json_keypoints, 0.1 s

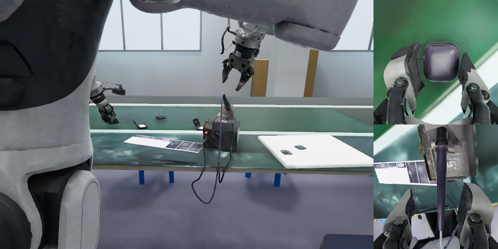R 328 -440 232, 43 19 -88, -39 -84 -37, 53. L 565 64 31, 31 -33 -89, -73 -68 0, 42. Camera -515 -322 348, 95 4 -29, 4 -100 0
{"right": {"points": [276.1, -462.8, 337.7, 341.9, -409.3, 245.2, 313.2, -471.0, 218.1]}, "left": {"points": [528.2, 103.4, 138.4, 542.1, 42.8, 31.2, 587.9, 85.1, 31.3]}}

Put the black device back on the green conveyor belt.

{"right": {"points": [276.0, -462.8, 337.7, 342.0, -408.8, 245.4, 312.8, -471.5, 217.9]}, "left": {"points": [534.0, 106.4, 130.2, 564.3, 60.5, 23.0, 578.7, 74.4, 23.0]}}
